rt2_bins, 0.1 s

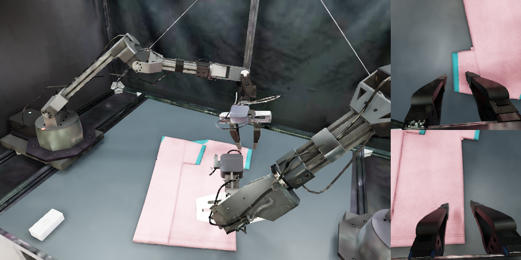R -40 -122 50, 64 18 -75, 38 -92 10, 37. L 210 -90 54, -33 -27 -90, -19 96 -22, 33. Camera -472 -222 588, 74 34 -57, 43 -90 2

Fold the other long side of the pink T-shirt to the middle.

0 129 125 128 129 128 127 78 128 126 128 128 128 128 99
